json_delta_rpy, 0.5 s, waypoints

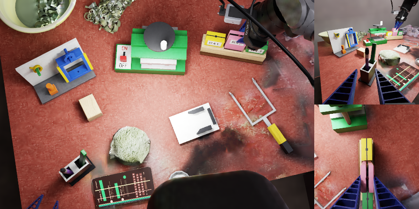R 535 -243 111, 14 35 -93, 95 -30 3, 26. L 155 304 122, 88 -48 -6, -48 -88 2, 40. Camera 133 36 1120, 23 -3 -97, -12 -99 0

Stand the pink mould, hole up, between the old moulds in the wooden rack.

{"right": {"position": {"x": -1.7, "y": -0.7, "z": -4.6}, "rotation": {"roll": -0.3, "pitch": 0.2, "yaw": 0.2}, "grip": 0.00}}
